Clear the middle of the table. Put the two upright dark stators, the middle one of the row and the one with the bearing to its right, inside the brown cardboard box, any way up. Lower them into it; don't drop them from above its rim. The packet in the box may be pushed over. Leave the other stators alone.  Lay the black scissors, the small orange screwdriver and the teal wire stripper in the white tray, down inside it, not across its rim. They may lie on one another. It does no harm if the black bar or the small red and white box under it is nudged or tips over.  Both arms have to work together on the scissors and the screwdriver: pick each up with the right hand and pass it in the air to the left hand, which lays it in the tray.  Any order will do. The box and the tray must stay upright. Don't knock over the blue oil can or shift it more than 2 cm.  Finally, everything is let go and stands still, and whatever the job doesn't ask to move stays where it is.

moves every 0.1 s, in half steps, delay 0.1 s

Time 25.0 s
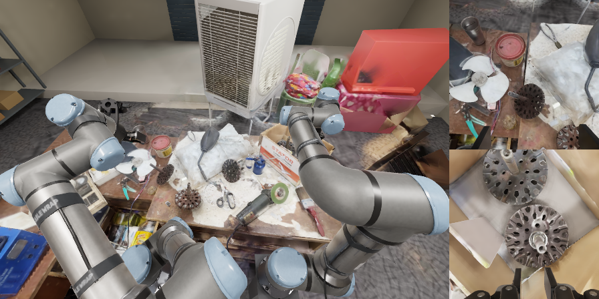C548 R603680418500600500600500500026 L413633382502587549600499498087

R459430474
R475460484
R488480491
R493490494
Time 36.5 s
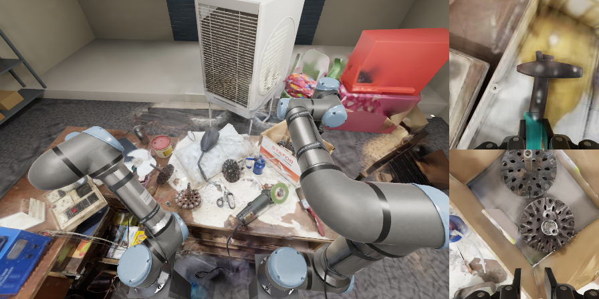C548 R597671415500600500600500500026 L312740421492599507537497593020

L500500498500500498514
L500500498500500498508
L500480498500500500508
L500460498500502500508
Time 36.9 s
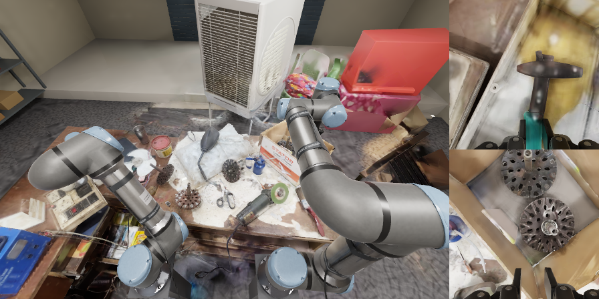C548 R597671415500600500600500500026 L312740421492599507537496593021

L509418498500502500536
L515382497500502500528
L536362496500500500530
L557352494500500500530
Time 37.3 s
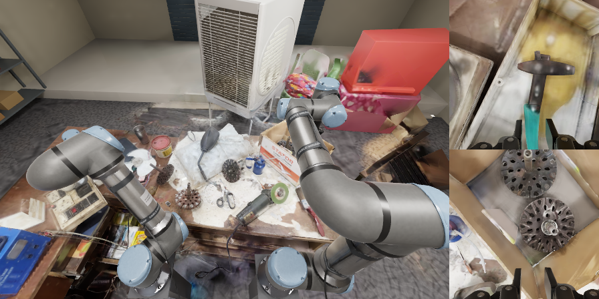C548 R597671415500600500600500500026 L313731420493599507537496593039

L552384495502500500519
L540418497
L525454497
L513476499
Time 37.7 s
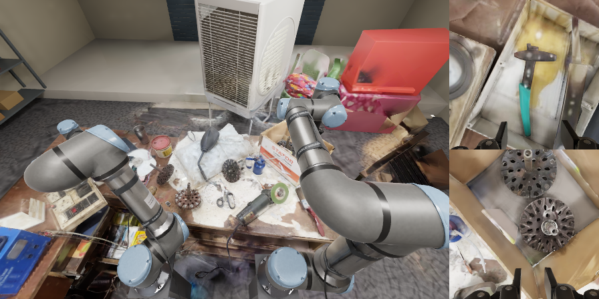C548 R597671415500600500600500500026 L319718419492599507537496593057

L506486499
L504492499
L502494500
L502496500
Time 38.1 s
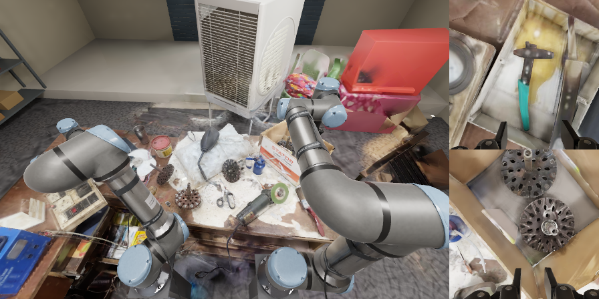C548 R597671415500600500600500500026 L319717419492599508537496593058

L502496500
L502496500
L502496500
L502496500
L502496500
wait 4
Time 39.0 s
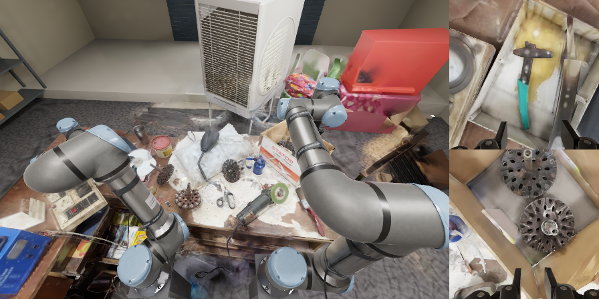C548 R597671415500600500600500500026 L320716419492599508537496593058

hold
R487506501
R452522502500498498500
R399546502503494497500
R339576497505490495500
R281606482509488496500
R314590481507490497500
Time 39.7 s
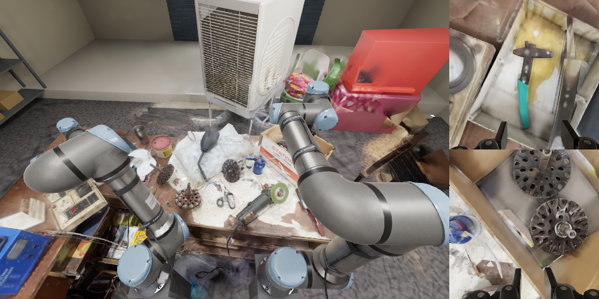C548 R584677415501600501600499502026 L320716419492599508537496593058

R284608458509488498500
R264624427511486498500
R309602435511488498500
R292618403513486499500
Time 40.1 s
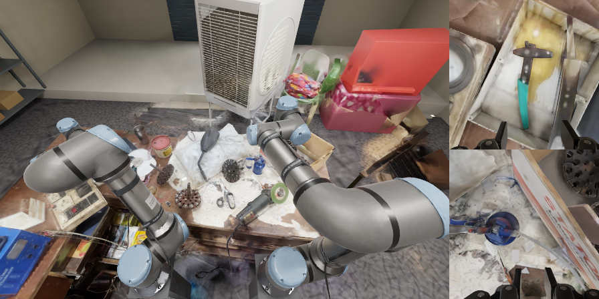C548 R557691410502600505600498507026 L320716419492599508537496593058

R290630374514484501500
R335604392510486500500
R335614365512486503500
R351616348511484505500
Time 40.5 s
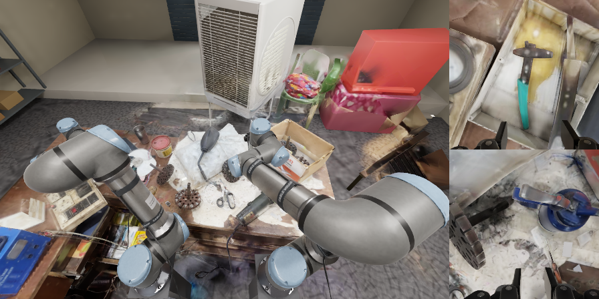C548 R535704397502599510599497513026 L320716419492599508537496593058

R363620334513484507500
R385614333512484509500
R414598352510486508500
R443574387507490506500
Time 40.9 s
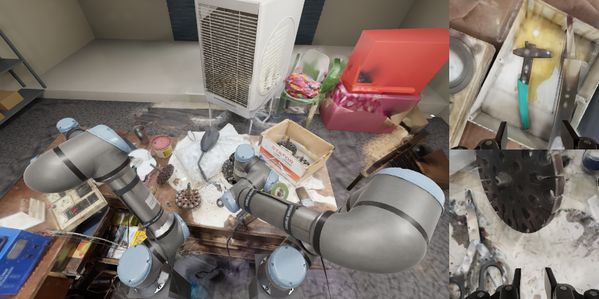C548 R518718378498599515598499520026 L320716419492599508537496593058

R467548425505494505500
R483528457
R491514477
R496506489
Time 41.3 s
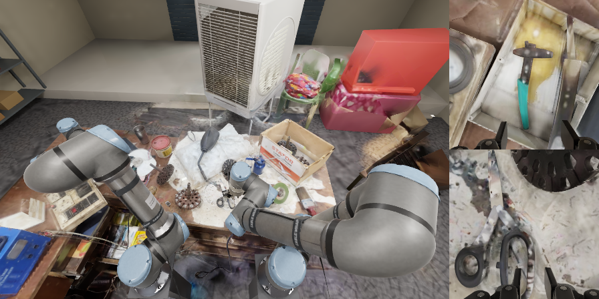C548 R514724369496599517598500522026 L320716419492599508537496593058

R499502496
hold
hold
hold
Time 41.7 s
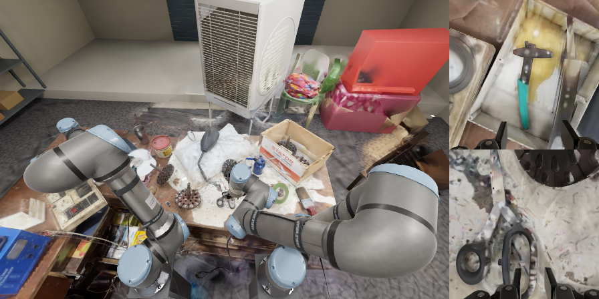C548 R514724369496598517598501522026 L320716419492599508537496593058

R499518504
R500552508
R502568511
R504562509
R505544505
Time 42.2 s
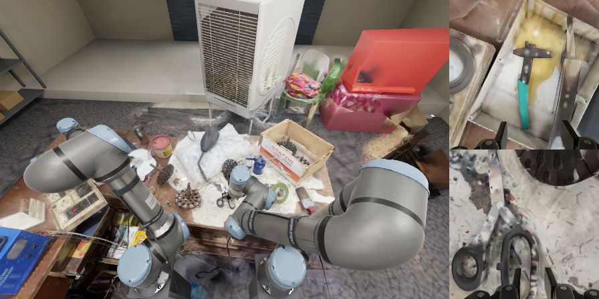C548 R514729370495598517598501522026 L320716419492599508537496593058

R503526503
R502514500
R502508500
R500504500
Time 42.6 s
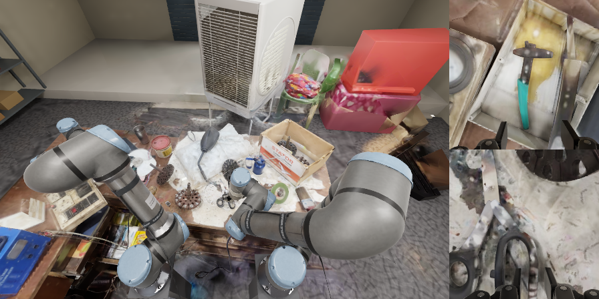C548 R514732370495598517598501522026 L320716419492599508537496593058

hold
hold
hold
R500502500498502500474
R500502500498502500474
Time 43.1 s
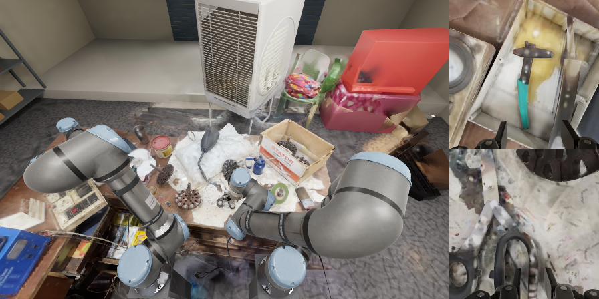C548 R514733370496598517598501522026 L320716419492599508537496593058

R500500500498502500474
hold
R500476500500500500485
R500450500500500500491
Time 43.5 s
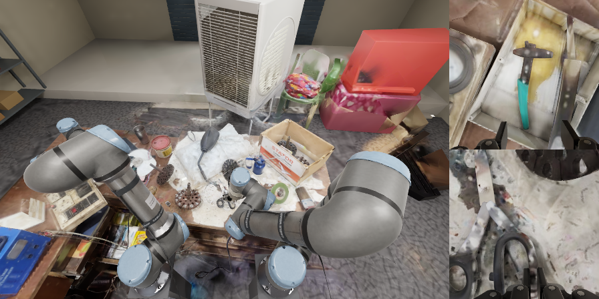C548 R514733370496599516598500522010 L320716419492599508537496593058

R483408504502492500491
R463374508503484503491
R434352512507472504491
R410342517509462506491
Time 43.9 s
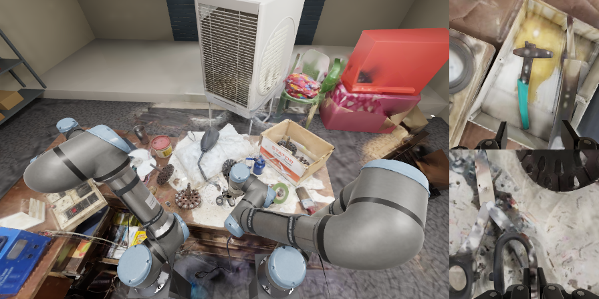C548 R512722371495598517597501525010 L320716419492599508537496593058

R424376512509466506491
R413376514509462506491
R406374516509458506491
R393362519511454507491
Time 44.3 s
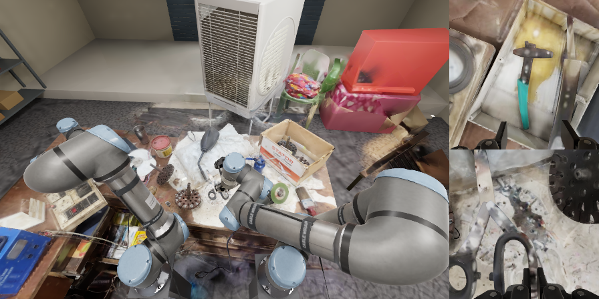C548 R502706373490598519592502540010 L320716419492599508537496593058

R413388515509462506491
R406382516509460506491
R402376515509458506491
R392364517510454508491
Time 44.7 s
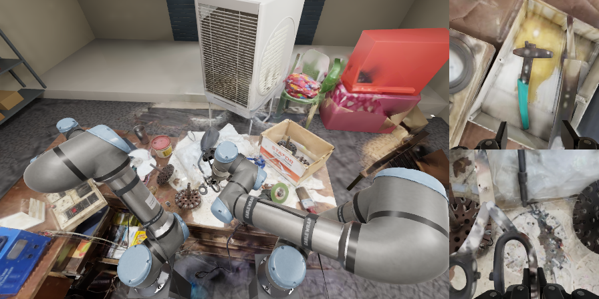C548 R490691375484596521583502555010 L320716419492599508537496593058

R413392514509462506491
R439424509505474503491
R464456504503484503491
R481478502502492500491
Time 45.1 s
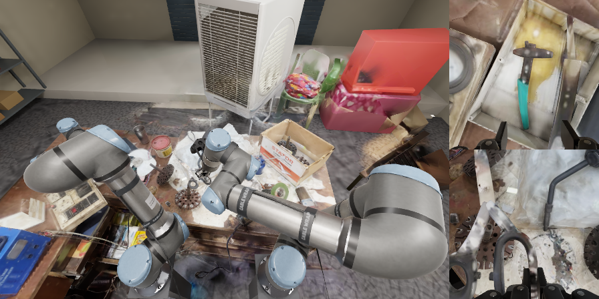C548 R480679376478595521575502567010 L320716419492599508537496593058

R492488500
R496494501
hold
hold
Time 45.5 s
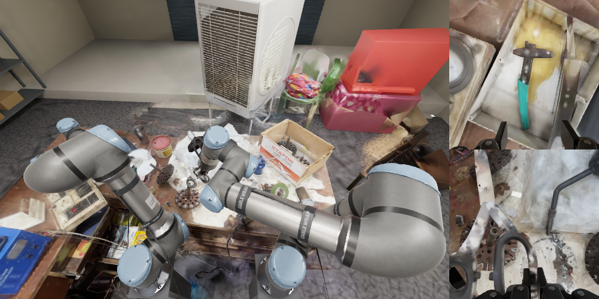C548 R479678377478595521573502568010 L320716419492599508537496593058

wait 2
L523492507498502500500
L589468524499506496500
L688434540496512489500
L806400543494518480500
L773412534496516483500
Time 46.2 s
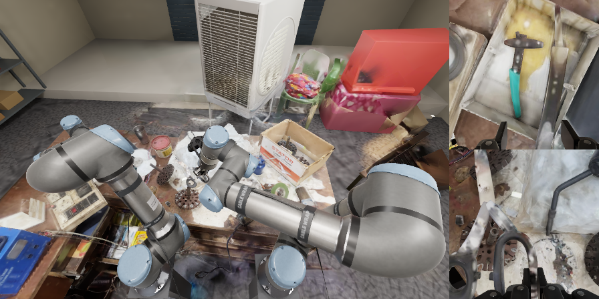C548 R479678377478595521573502568010 L333711423495600507540495592058

L711434520495512485500
L768420500494516482500
L707440492495512487500
L809410464490518481500
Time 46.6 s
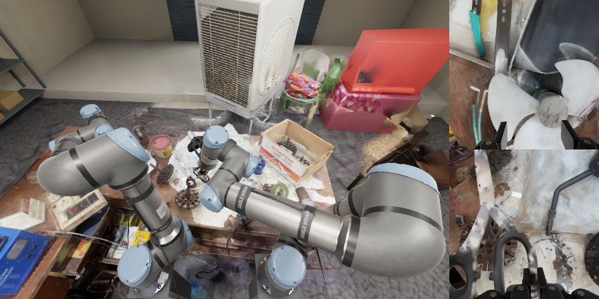C548 R479678377478595521573502568010 L364701425503600505545494589058

L748428463491514486500
L829408419486518480500
L754430427489514485500
L690450440490512488500
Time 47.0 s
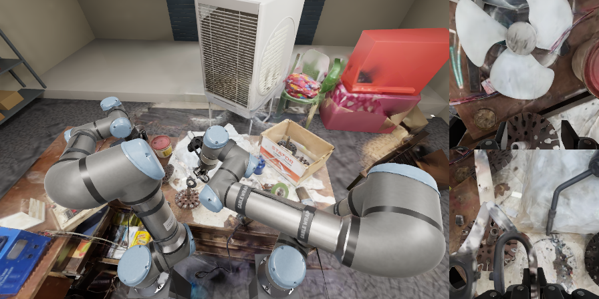C548 R479678377478595521573502568010 L398691420510600500551495586058

L734440398487514487500
L678454417490512490500
L739440364484516488500
L685454387488512491500
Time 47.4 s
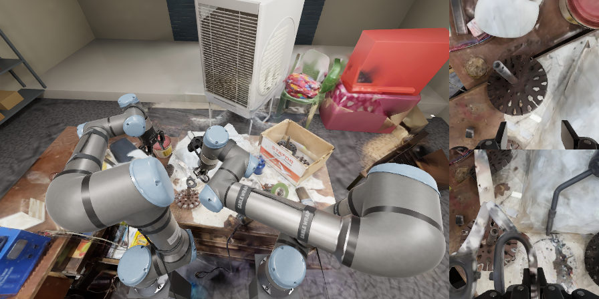C548 R479678377478595521573502568010 L422685410515599495555496584058

L709448354484514490500
L697452343484514490500
L651462372487512493500
L618472391489510493500
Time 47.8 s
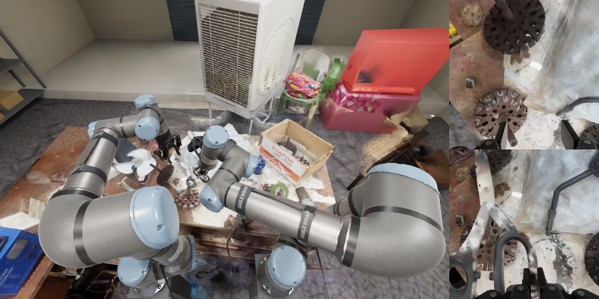C548 R479678377478595521573502568010 L446678393518598488559499580058

L573484428493506496500
L542492456495504497500
L524496475
L513498487
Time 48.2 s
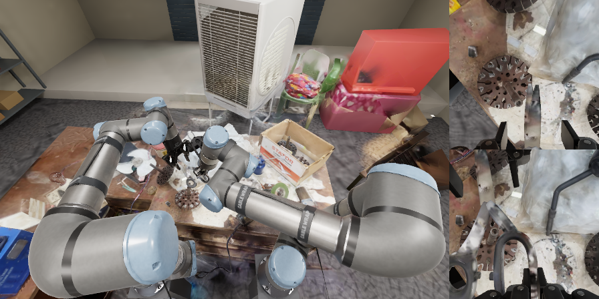C548 R479678377478595521573502568010 L455676385519597485561500579058

L508500493
L505502497
L502502498
hold
